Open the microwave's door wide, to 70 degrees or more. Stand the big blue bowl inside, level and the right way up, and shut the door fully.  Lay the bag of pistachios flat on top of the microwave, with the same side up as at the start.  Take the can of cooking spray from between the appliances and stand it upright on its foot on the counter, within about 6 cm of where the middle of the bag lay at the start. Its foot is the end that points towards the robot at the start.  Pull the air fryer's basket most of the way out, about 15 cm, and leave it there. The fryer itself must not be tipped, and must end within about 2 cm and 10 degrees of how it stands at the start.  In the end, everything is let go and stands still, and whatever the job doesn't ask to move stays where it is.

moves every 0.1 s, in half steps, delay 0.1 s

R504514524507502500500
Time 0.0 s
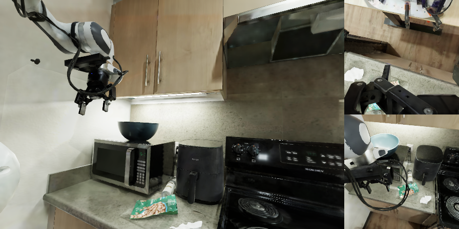C495 R430496371510595470403516516088e422437274

R506528546515502498500
R510544570524504499495
R513554580527506498495
R514558578528506497500
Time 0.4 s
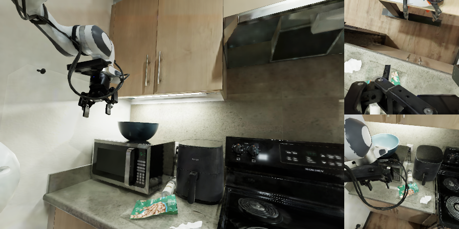C495 R431500378510597478403514517085e422437275

R517558577528506497500
R519556578531508496500
R521556579531508496500
R521556579531508496494
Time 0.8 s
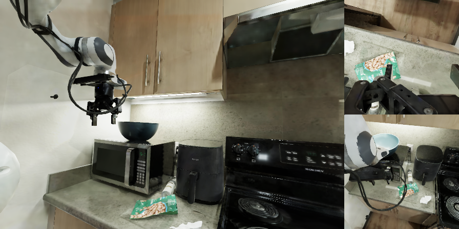C495 R432508391510599492403512521083e423437276

R522556578531508496494
R523556579530508493495
R521542553520506494500
R518542554520506494500
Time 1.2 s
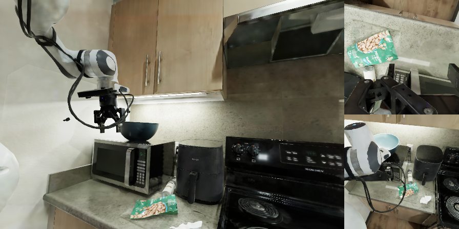C495 R433514402510599506404509525077e423436278

R520542562525506494500
R521548575530506493500
R522554578530506493494
R521558579530506493494
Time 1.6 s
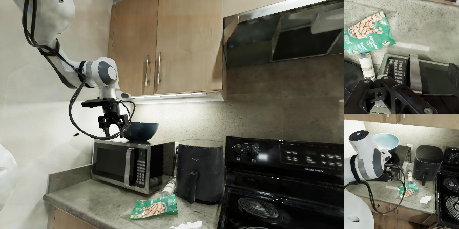C495 R435521414512597520404506528076e424436283

R521558579529506495495
R521560579528506497500
R521560579527506496500
R520560577525506497500
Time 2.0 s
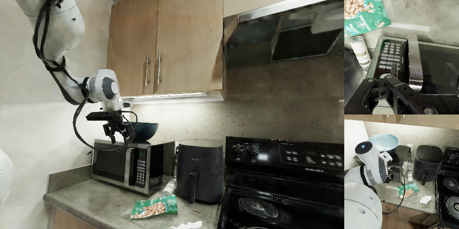C495 R437528425514593533405503531070e425436289

R518564573521506497496
R516568567517504499500
R512552548512502500500
R512548545509502501500
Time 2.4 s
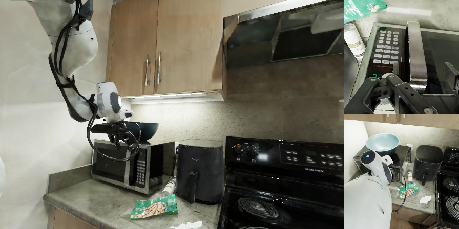C495 R440537435517589543406502533066e429437299

R512542541507502500500
R510540540507502500500
R508532531
R508528529
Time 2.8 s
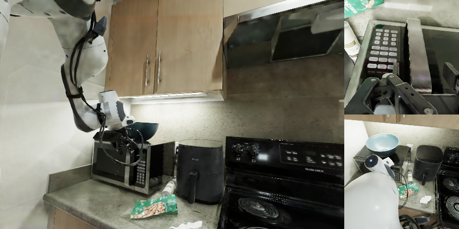C495 R441545441517587546406501533066e434439308

R510524525
R512520522
R512518519
R510518518
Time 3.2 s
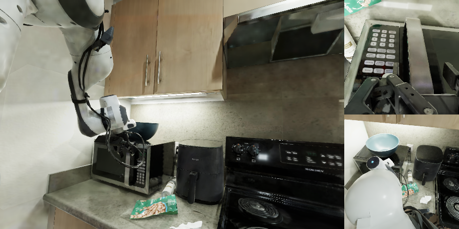C495 R442549443517587546406500534066e436441312

R510516518
R508516517
R508514514
R507510511
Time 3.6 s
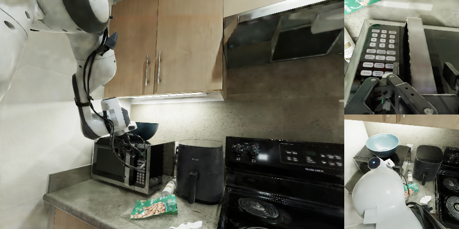C495 R442552445517587546406500534066e437442315

R505506508
R503502507
R503500507
R504498505
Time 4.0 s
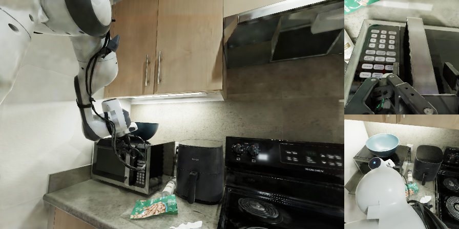C495 R443553446517587546406500534066e438442316

R504498505
R502500504
hold
hold
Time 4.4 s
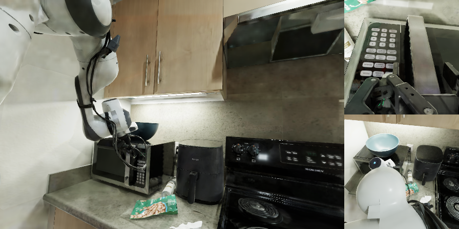C495 R443553446517587547406500534066e438442316

hold
hold
hold
hold
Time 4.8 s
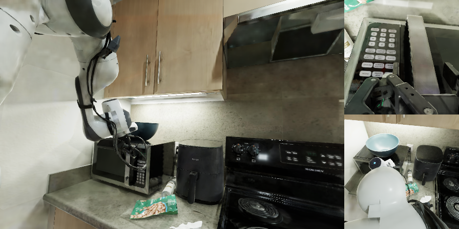C495 R443553446517587547406500534066e438443316

hold
R501500498500500500460
R501500498500500500460
R501500498500500500460
R500500500500500500460
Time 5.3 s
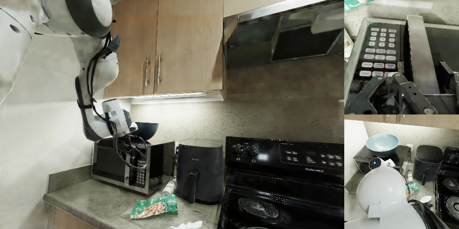C495 R443553446517587547406500534054e438443316

R498500499500500500460
R498500499500500500465
R500500500498500499468
R500500500498500499468
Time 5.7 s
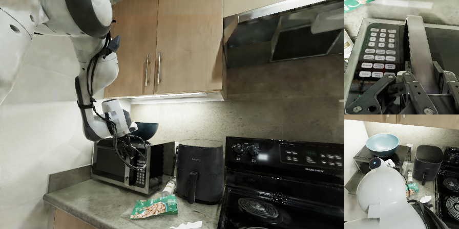C495 R443553446517587547406500534033e438443316

R500500500498500499468
hold
R500500500
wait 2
R482498477498506499490
R463496453497514501490
R453494439496518500490
R436494422494522501490
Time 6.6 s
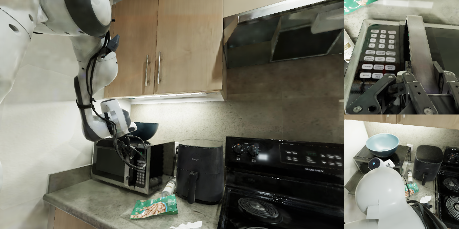C495 R442553445518587547407500537032e437442315

R424494414494522501490
R416494409494522501490
R425492424497516501490
R421492426497516501490
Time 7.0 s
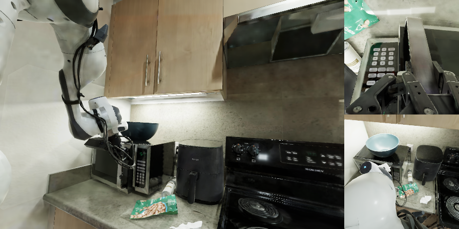C495 R436553437522588543411499546033e433440310

R416492428496516500490
R408492425496516500490
R418492436496512500490
R412492437496512500490
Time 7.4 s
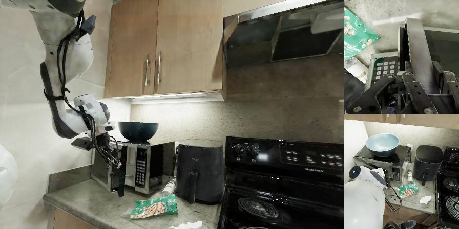C495 R426553427526588539418499557033e429438303

R405492440496512500490
R396492436494514501490
R408492447494508501490
R405492449494508501490
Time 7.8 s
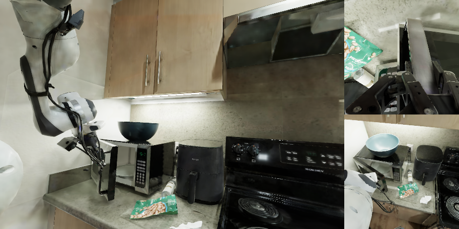C495 R417553420530589535425500566033e426437299

R402492452496510502490
R406492457496512502490
R428492468496506502490
R452492482
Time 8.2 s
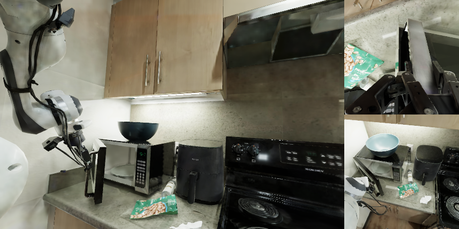C495 R407553414532589533429500571033e423437297

R473492490496498502525
R483492494496498502525
R483492494496498502525
R485494493496498502518
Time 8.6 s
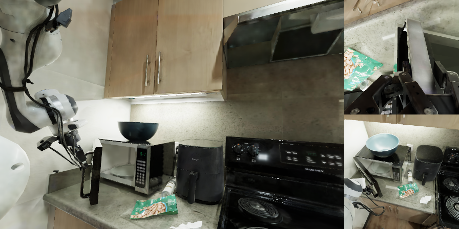C495 R402553413532589532430499571045e423437297

R494498491494498501509
R501498491
R507498493
R508498495
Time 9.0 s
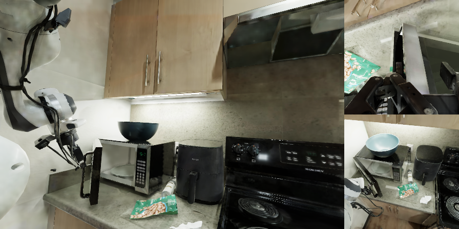C495 R400552412530590531429499570059e422437297

R507496497
R507496497
R506496499
R504496500
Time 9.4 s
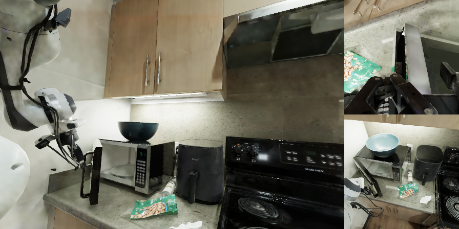C495 R400552412531590530429500571059e422437296

R497462498498496503500
R487428494494492506500
R480384494492488509500
R477356492489484510500
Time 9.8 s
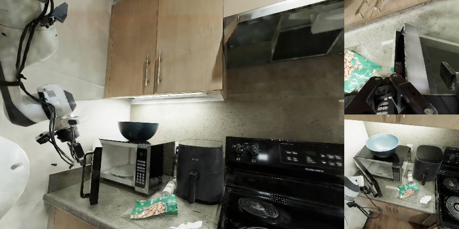C495 R399547412528592528428501569059e422437293

R487354499488476511500
R501362506485470512500
R533410523485462509486
R560454540485458509486
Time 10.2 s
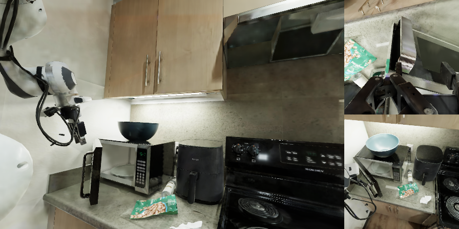C495 R397525411520595526420501559057e421436284

R555492540487466506489
R561510546487466506488
R560516550487462506490
R550516548490468505490
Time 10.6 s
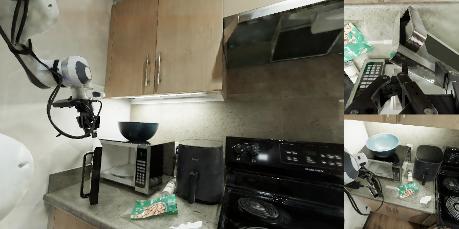C495 R407519415512596524409501542041e424436284

R558516554490466505487
R564516560488464504490
R555516551488470504493
R545546545491470504486
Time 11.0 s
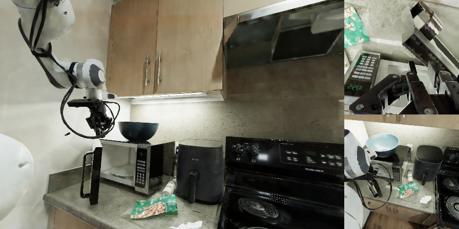C495 R414519420507597521404501526024e426436288

R533576538492466502486
R523582531493470503489
R502588520497472501489
R483592508500474500491
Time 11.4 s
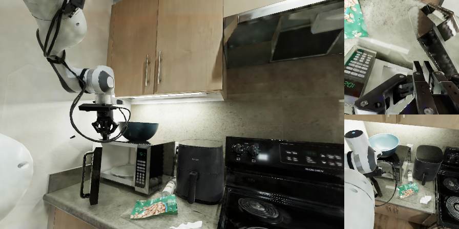C495 R419526423501599517400500507010e428437295

R473590497503476499490
R449568484504476500500
R433546472504478500500
R421526464504478500500
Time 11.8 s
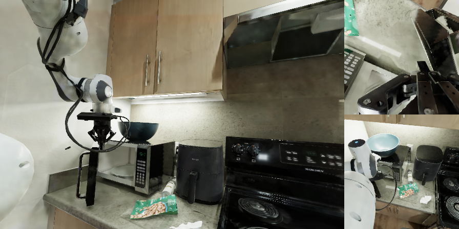C495 R414535422499599516400500493000e428437297

R440514471506486499500
R439510469507484500500
R437508469507482500500
R427512466507478500500
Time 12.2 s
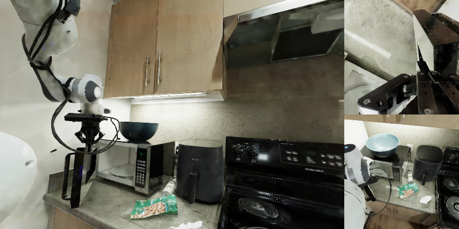C495 R402536417497599516402500483000e426437295

R443512474507482500500
R438512478506482502500
R434512481508480503500
R424512482508476503500
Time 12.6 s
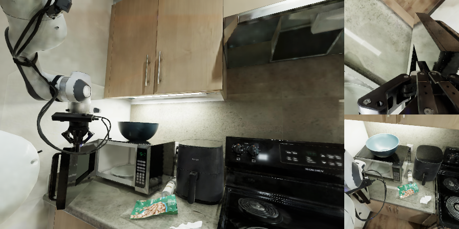C495 R391536413495598517404500471000e425436292

R439512487506480502500
R435512490506480502500
R429512495506478502500
R417512497508476503500
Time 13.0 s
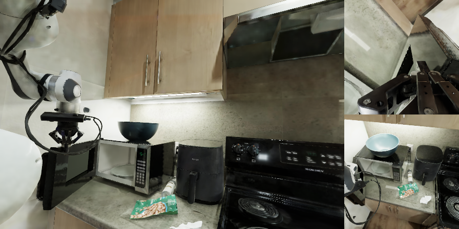C495 R380536409492598517408500460000e424436291

R430512503505482503500
R424514508505480503500
R420514518505478503500
R416516525504478505500
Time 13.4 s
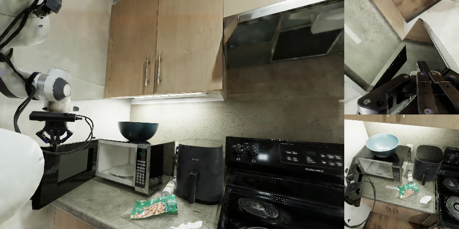C495 R370536407490598518414501449000e423437291

R422516526502480504500
R431518530502482504500
R443518530502486504500
R452518531503488502500
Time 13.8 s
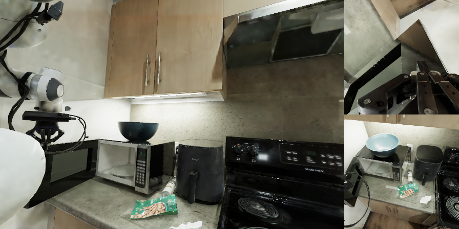C495 R359535407487598517420500440000e422437295

R460518529503490502500
R466518528504492500500
R471518527504494500500
R473518528504494500500
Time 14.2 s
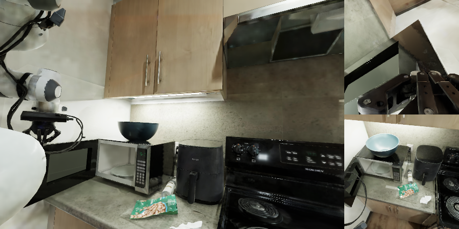C495 R354536407485597517423499436000e421438298

R476518527504494500500
R476518527504496500500
R481518526
R486518526
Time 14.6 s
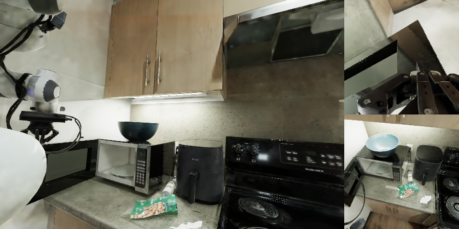C495 R351535408483597516425498433000e421438299

R489518524
R494518525
R495518523
R495518523
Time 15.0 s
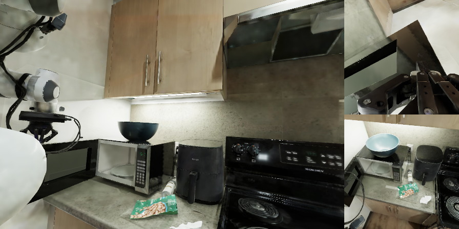C495 R350535408483597516426498433000e421438300

R497516519
R498512515
R499506509
hold
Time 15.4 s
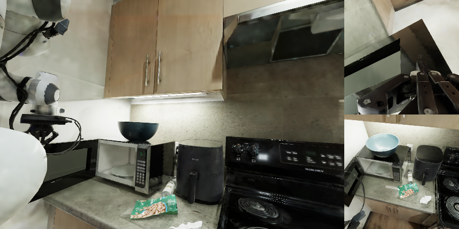C495 R349538411483597518426500432000e420439303

hold
R502496497
R502496497
R504498498
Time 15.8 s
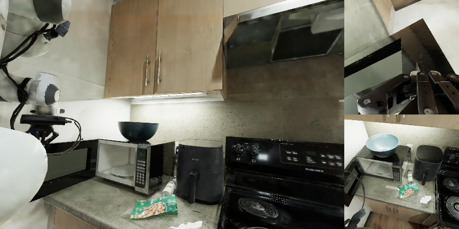C495 R349538411483597518426499433000e420439304

R504498498
R504498498
R504498498
R504498498
R504498498
R523476493499498497514
R542456489499498497506
R572426487499498497512
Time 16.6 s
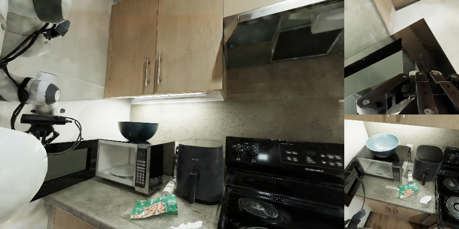C495 R349538412483597518425500433003e420439303

R593404484
R606396497498492496515
R610396510498486492508
R592416527496484491514
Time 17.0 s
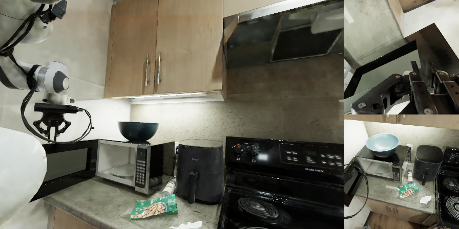C495 R363524413487597521425504434021e423437295

R571436541498482489508
R559454552498480489506
R540476542496484491500
R537480550495484490507
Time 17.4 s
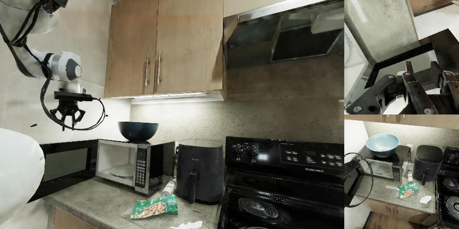C495 R376512419491597522429510430032e424437292

R542480557496482488507
R549472569495480485500
R537480557496484488500
R538480560496484488506
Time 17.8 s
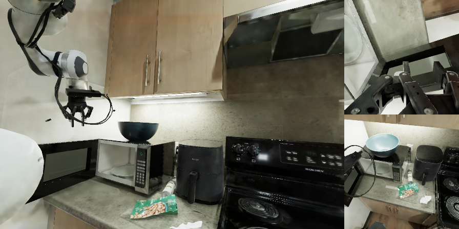C495 R382507426496597523434515426039e425437297

R540478563496482488506
R548472571497480486505
R537480557495482490500
R541480559495482490507
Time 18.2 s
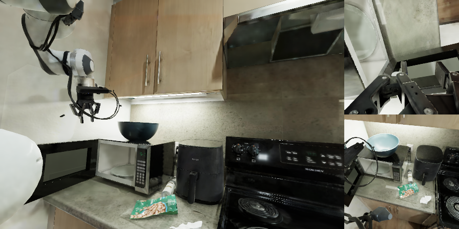C495 R389501434502597525440521423045e425438303

R543480563496482488507
R549474572497480486507
R537484557495484490500
R541486559494484491505
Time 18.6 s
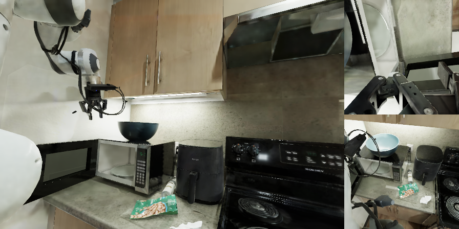C495 R396496441507596526446526420052e426440309

R549486562494484491505
R560482569495484490500
R547490556495486492500
R551496554494488494500
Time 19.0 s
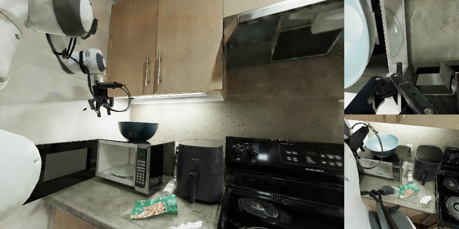C495 R403492448511596527451529418057e426442314

R553500550493488496500
R557502548493490496500
R554504546494490498500
R537508535494490498500
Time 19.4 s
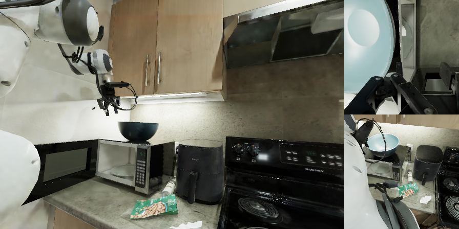C495 R411489455514595528455531417057e427444320

R529512528493492500500
R527514522493492500500
R528514520493492500500
R527514517494494501500
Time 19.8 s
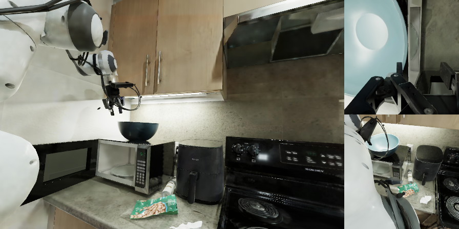C495 R417489459514595528456532416057e429446323

R525516516494494501500
R521516516494494501500
R519516515494492501500
R519516515494492501500
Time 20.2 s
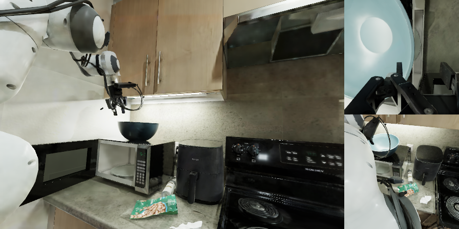C495 R420488460514595529456532416057e429446324

R515516514493494503500
R510518511493494503500
R506518509493494503500
R503518507492494502500
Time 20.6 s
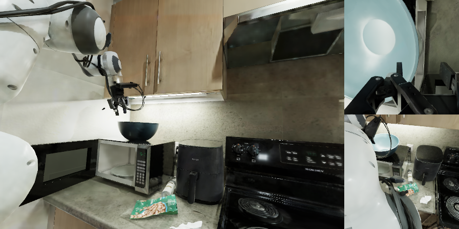C495 R422488461515595529456532416057e430447325

R501518506492494502500
R501518506493492503500
R500516507496494502500
R498512503496496502500
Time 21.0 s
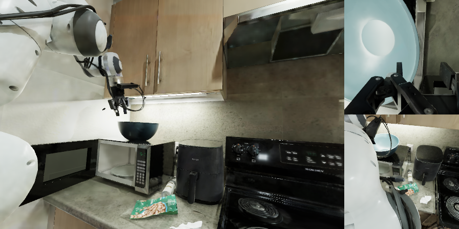C495 R423489462515595527457531415057e430448327

R494504501
R494500498
R494496498
R497498498
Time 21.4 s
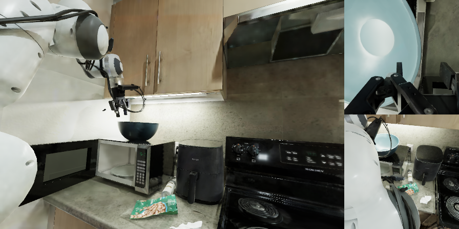C495 R423491462514596526459529414057e430449328

hold
hold
hold
hold
